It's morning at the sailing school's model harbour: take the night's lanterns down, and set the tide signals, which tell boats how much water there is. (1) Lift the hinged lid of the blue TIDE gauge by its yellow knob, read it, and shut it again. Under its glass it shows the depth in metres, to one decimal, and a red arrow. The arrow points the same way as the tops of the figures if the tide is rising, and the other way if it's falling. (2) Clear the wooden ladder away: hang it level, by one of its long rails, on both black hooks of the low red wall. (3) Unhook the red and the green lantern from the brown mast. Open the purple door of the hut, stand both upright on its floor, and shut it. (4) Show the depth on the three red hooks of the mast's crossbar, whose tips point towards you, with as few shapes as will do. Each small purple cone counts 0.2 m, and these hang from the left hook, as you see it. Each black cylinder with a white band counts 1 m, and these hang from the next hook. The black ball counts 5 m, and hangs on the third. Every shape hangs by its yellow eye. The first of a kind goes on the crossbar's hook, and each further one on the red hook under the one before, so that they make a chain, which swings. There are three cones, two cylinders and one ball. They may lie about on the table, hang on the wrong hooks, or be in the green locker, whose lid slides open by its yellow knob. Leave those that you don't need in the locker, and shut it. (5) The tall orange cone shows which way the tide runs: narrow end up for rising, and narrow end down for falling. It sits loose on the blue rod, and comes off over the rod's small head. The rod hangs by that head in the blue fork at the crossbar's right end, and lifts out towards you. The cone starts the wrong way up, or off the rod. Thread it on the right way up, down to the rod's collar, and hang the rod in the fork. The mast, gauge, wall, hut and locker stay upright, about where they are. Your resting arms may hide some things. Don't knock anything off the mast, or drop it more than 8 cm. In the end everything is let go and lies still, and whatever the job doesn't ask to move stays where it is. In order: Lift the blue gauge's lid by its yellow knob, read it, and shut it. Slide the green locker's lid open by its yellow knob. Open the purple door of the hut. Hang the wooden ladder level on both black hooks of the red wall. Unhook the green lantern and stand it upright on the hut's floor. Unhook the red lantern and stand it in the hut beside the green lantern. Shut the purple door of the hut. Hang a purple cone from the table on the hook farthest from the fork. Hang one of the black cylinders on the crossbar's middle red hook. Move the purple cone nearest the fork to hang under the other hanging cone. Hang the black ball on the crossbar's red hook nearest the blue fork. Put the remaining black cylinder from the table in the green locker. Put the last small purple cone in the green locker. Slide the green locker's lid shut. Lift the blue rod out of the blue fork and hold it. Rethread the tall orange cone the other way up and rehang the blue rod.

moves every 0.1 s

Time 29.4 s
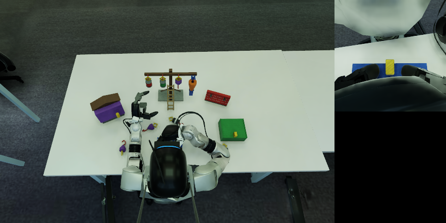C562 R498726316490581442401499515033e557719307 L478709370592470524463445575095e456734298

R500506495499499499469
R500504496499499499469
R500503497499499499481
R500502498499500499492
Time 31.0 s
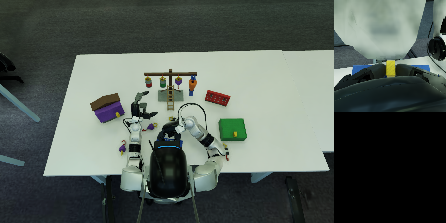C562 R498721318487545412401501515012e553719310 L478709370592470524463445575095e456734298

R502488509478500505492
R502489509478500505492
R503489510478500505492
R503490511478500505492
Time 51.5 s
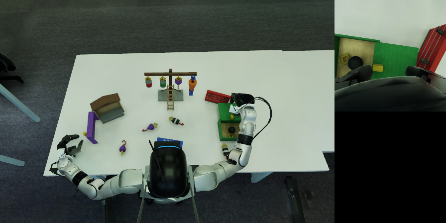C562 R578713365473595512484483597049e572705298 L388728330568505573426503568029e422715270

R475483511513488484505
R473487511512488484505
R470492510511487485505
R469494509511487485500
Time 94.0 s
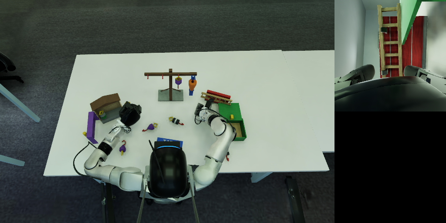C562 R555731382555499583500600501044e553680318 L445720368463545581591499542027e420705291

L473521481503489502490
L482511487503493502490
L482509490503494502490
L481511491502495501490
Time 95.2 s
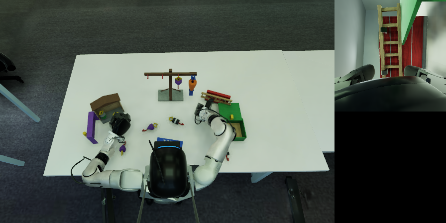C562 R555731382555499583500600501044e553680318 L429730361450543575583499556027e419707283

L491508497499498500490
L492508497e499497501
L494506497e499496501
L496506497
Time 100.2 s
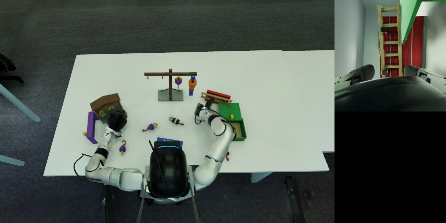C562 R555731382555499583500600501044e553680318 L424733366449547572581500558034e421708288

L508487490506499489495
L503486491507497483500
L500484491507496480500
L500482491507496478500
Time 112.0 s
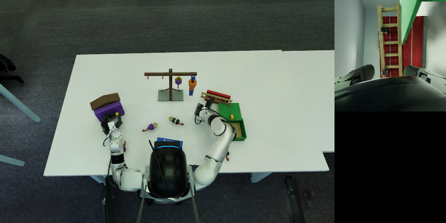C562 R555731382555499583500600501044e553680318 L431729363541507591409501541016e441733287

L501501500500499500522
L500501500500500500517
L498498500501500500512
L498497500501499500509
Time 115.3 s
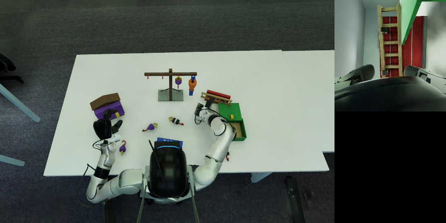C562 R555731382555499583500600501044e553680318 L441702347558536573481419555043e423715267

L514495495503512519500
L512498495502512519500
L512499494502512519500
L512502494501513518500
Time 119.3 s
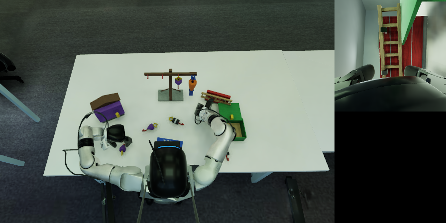C562 R555731382555499583500600501044e553680318 L438736323500594467600501503044e419696292

hold
hold
hold
hold
L500510497498499500507
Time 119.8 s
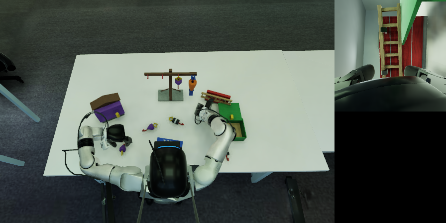C562 R555731382555499583500600501044e553680318 L438736323500594467600501503044e419696292

L501519494497499500507
L500521493498499501507
L500517495500500501506
L500512497501500501505
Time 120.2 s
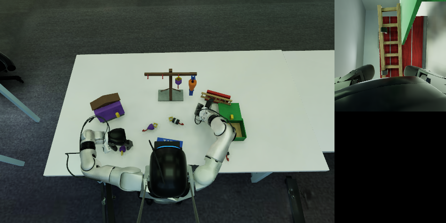C562 R555731382555499583500600501044e553680318 L438743320501593464600501505046e419699290

L500509499502500500505e499496498
L500504500501501501471e499492499
L499504498500501501471
L501503497499501500478
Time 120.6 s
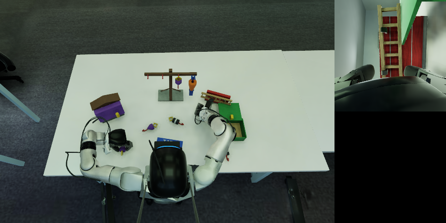C562 R555731382555499583500600501044e553680318 L438745321501594465600501505030e419699290

L499501499500500501491
L499501499499501501492
L499501498499501501492
L499494499
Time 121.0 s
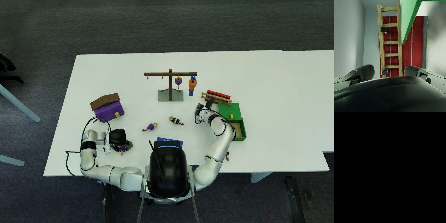C562 R555731382555499583500600501044e553680318 L438744320500594465600501504030e419698290

L500488499
L501477500
L502470500
L503478499
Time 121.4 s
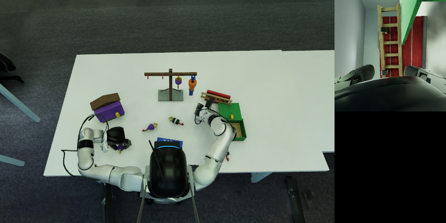C562 R555731382555499583500600501044e553680318 L437737321499594466600503505030e419694290

L504490498
L503498499
L501498500
L501498501
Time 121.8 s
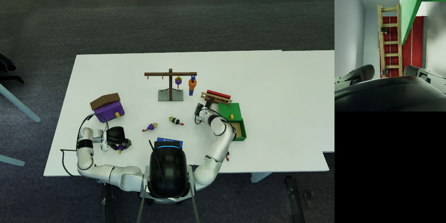C562 R555731382555499583500600501044e553680318 L437736320500593464600502504030e418693290

L501498501
L501498501
L501499501
hold
hold
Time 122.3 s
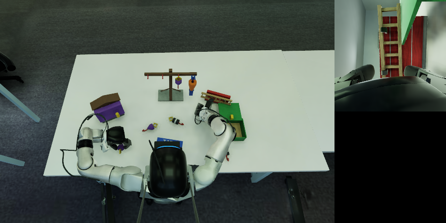C562 R555731382555499583500600501044e553680318 L438736320500594465600501504030e418693290

hold
hold
L501499502500496499490
L502498503500492498490
L504496505499486495490
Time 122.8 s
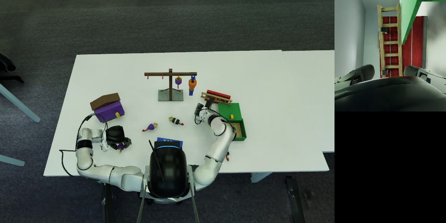C562 R555731382555499583500600501044e553680318 L438735321504594465599500510030e418692289

L505496506498483494490
L507495508497481492490
L509493509496480491490
L510492509494479489490
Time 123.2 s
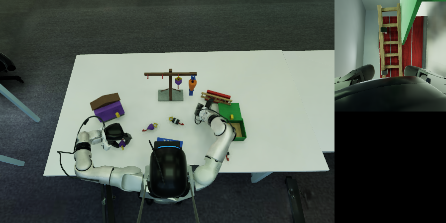C562 R555731382555499583500600501044e553680318 L440733324520592465594491532030e418689286

L510490509493479489490
L511490510492480488490
L511489511491481488490
L512488512490481488490
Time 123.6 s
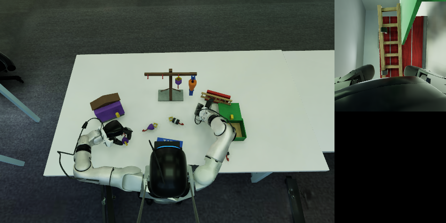C562 R555731382555499583500600501044e553680318 L444730327538586465585483551030e418688285

L511486512490481488490
L512485513490482487490
L512485514489483487490
L512484515488484486490
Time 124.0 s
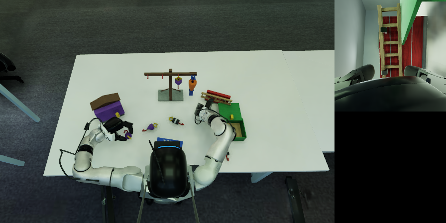C562 R555731382555499583500600501044e553680318 L449724332560573466567478571030e418686284

L512483516487484486490
L512483517487485486490
L513483517487486486490
L513483519487486486490
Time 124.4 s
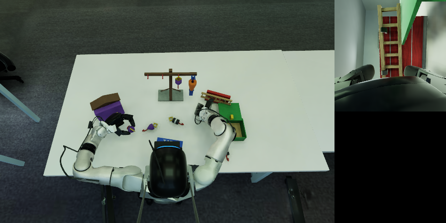C562 R555731382555499583500600501044e553680318 L453718338577556470549479585030e418686285

L513482521486486486490
L513481523486487486490
L513480524486487486490
L513480526486487486490
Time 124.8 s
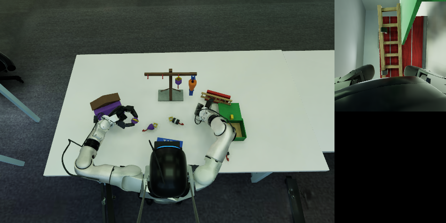C562 R555731382555499583500600501045e553680318 L458711347590537476531486594030e419687289

L513479527487487486490
L514479529487487486490
L512479533487486486490
L512479534488486487490
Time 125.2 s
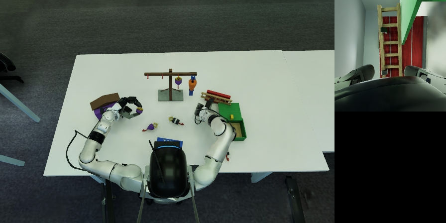C562 R555731382555499583500600501045e553680318 L464703357597517485515497599030e421688296

L510479535488485488490
L506484525492489492490
L508485525492489492490
L509483528493488492490
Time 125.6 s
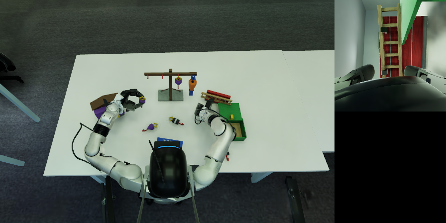C562 R555731382555499583500600501045e553680318 L467699366600506497502506600030e424689303

L509482525494490493490
L506485523495490494490
L506487520496491495490
L507487519497492495490
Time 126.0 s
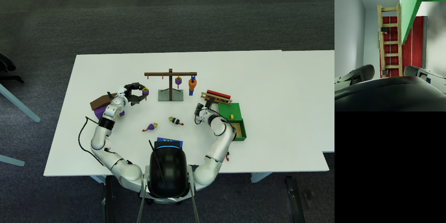C562 R555731382555499583500600501045e553680318 L471694376599496510491515599030e430688310

L505488515497493497490
L505491511498495498490
L504492509499496498490
L504492507500497498490
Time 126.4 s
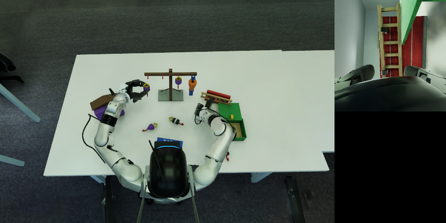C562 R555731382555499583500600501045e553680318 L473692380598494517485519597030e433687313

L504491507500497499490
L505491507500497499490
L505492507500498499490
L505493506500498499490
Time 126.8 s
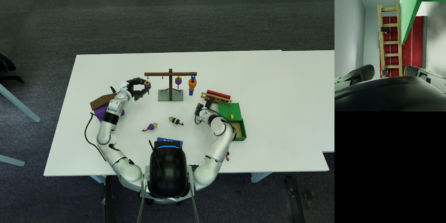C562 R555731382555500583500600501045e553680318 L474691382598492521481520596030e435686315

L503493504
L503495501
L503495500
L503495499
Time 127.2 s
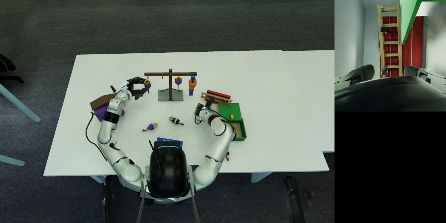C562 R555731382555500583500600501045e553680318 L474690383597491522480521596030e436686315

L502496500
L503495499
L502496500
L501498500
hold
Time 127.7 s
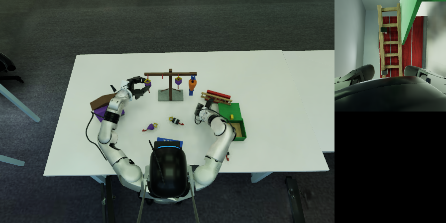C562 R555731382555500583500600501045e553680318 L474689383597491522480520596030e436686315

hold
hold
hold
L500501501
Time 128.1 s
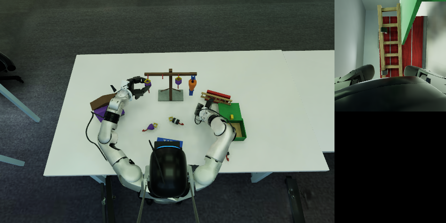C562 R555731382555500583500600501045e553680318 L474689383597492522480520596030e437686315

L500502502
L500502505
L500501507
L499501507
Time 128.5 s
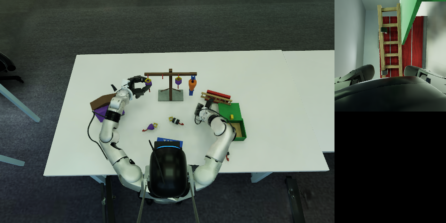C562 R555731382555500583500600501045e553680318 L475689385597491521481520596030e438686317

L498502507
L498502508
L499502507
L498501504
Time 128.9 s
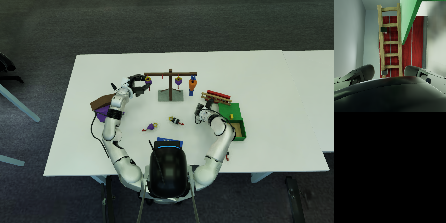C562 R555731382555500583500600501045e553680318 L474689387597491522480520596030e441685318

L498502502
hold
hold
hold
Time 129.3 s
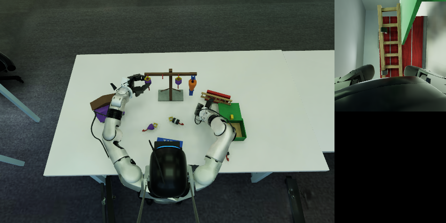C562 R555731382555500583500600501045e553680318 L474690387597491522480520596030e441685318

hold
hold
hold
L501501502
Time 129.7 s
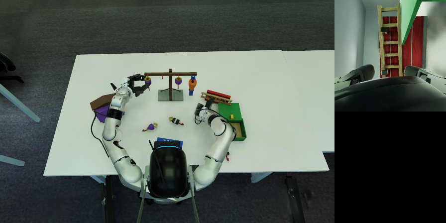C562 R555731382555500583500600501045e553680318 L474690387597492522480520596030e441685318

L501503504
L500503504
L499504504
L499505505
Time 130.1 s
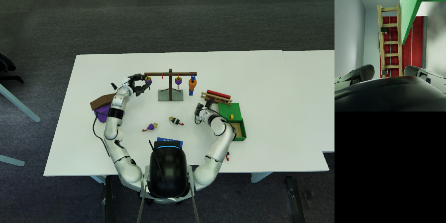C562 R555731382555500583500600501045e553680318 L474691389597491522480520596030e443685319

L500504504
L499502502
hold
hold
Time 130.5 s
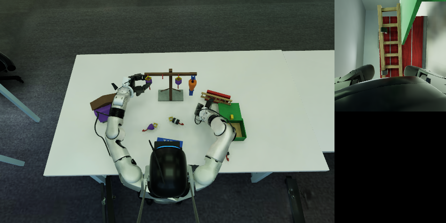C562 R555731382555500583500600501045e553680318 L475692389597491522480520596030e444686320

hold
R500498499501501504496 L499500500500500500527
R500496499502502507500 L499500500500500500527
R499494498504502513500 L496501500499500500520
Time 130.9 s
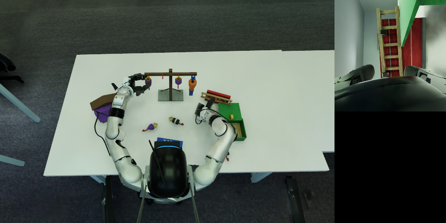C562 R556731382557501582495600502044e554680317 L475692389597491522480520596040e443686319

R497491498505502517500 L494501499499500500514
R497490498506503520500 L488501498500499500510
R495490498506503522500 L485502497500499500507
R496489498506503523500 L481503496500500500506
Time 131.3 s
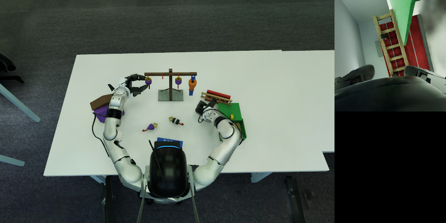C562 R557728381559508580476597508044e558679314 L471692389597492523479520596046e442686319

R495490497505502523500 L480503495500501500505
R495491497505502523500 L480508492499504505491
R495492497505503523500 L482514489499505510491
R493491497506503524500 L485521484499508516494
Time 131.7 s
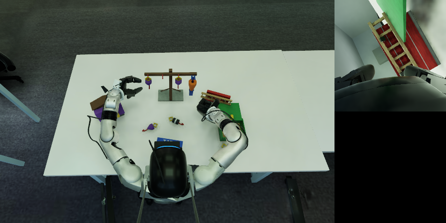C562 R557724379559520578450585516044e564679309 L463694385598498519482519597044e438686316

R495490497506503524500 L486522481499510518500
R494489497506502524500 L492524478499513520500
R494489498507502523500 L494525478499513520500
R494488498507503523500 L498525477500513520500
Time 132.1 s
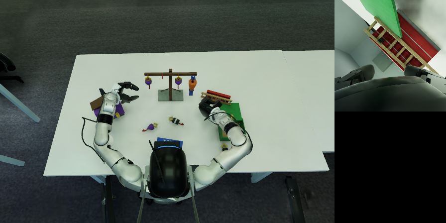C562 R557722378557529577433571523044e567680306 L460701379598519507490517598042e433685313

R494488497507503524500 L501524478501514520500
R494487497507503524500 L504523479501514520500
R494487497507503524500 L506523481501514520500
R494486497508503524500 L508523483502513520500
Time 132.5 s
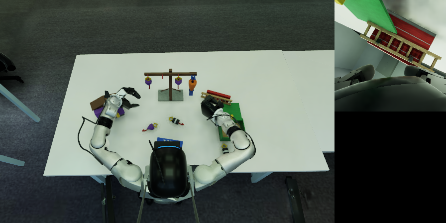C562 R557718376552540576417546532044e570682302 L461709371589544489504515599042e430685309

R495486497508503524500 L510522485503513519500
R495485497509503524500 L512521488504513519500
R496484497509503524500 L513520491504513519500
R496484496508503523500 L515520495505513519500
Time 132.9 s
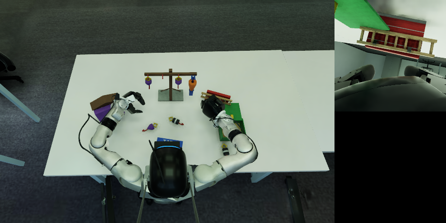C562 R557715375544547577410521539044e572683299 L466717366574564477518514597042e430685310

R496484496508503523500 L517520498505513519500
R497484496508503523500 L518520502506512519500
R498485496509503524500 L519520504507512519500
R498483496509503524500 L519519507507511520500
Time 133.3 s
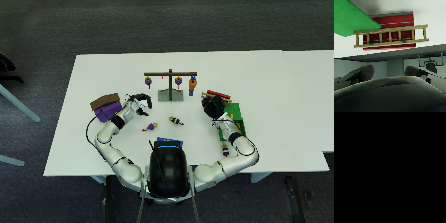C562 R557711373534551579410494543044e573684297 L474724365553579470532514594042e436685314

R498484495508503524500 L520518509508510520500
R498483495508503523500 L520517512508509520500
R498483494508503523500 L518517514509508520500
R499483494508503523500 L520515514510507520500
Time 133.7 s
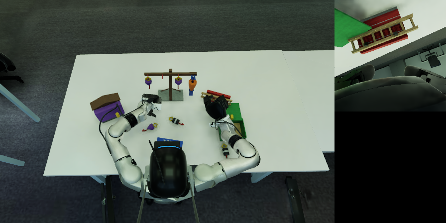C562 R558707371524553581417467546044e574685295 L484731367528591470543516589042e446686320

R499483494507503524500 L522513514510507520500
R499484494506502523500 L523510511511506520500
R499484494506502521500 L523509509511505520500
R499487494505501518500 L525507503511503521500
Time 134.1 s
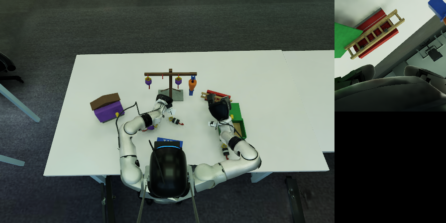C562 R558702369514553584431445546044e575685293 L496736369502597478551518584042e460688324

R499489495504501514500 L528505498511503521500
R498492497503500509500 L516502499508500514500
R498494498502500504500 L509499499508497511500
R498496499 L509498497507497510500
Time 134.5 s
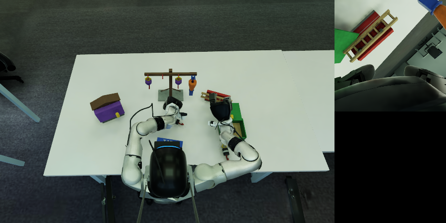C562 R558701369510553584437438546044e575685293 L504737366485598486550520584042e471688324

R498497499 L513497494507499511500
R498497499 L508497497506498509500
R498497499 L502497501505497506500
R498498500 L502498500504497504500
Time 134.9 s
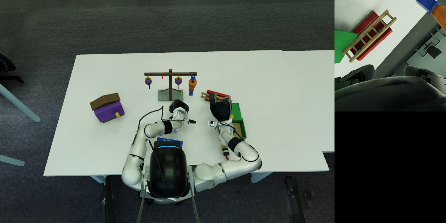C562 R558700368509552585437437546044e575685292 L508738363476596489549522584042e478689322

L501497500504497504500
L503497499504498504500
L503497499504498504500
L502497500504498504500
